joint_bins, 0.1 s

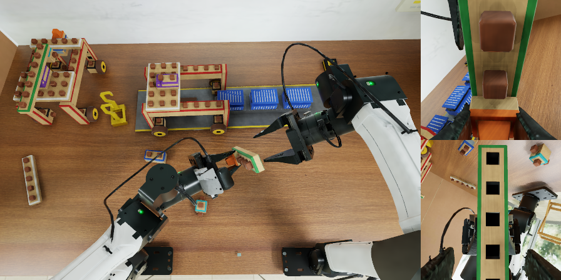R joints 6 92 83 -86 -56 57, 248 -79 254, -14 82 -56, -83 -40 -38, 54. L joints -38 58 21 28 23 27, 227 -9 223, 48 -87 -14, -83 -39 -40, 30. Camera 60 36 785, 36 1 -93, 0 -100 -1

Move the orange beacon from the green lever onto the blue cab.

128 128 128 128 128 128 144 128 128 128 128 128 128 0
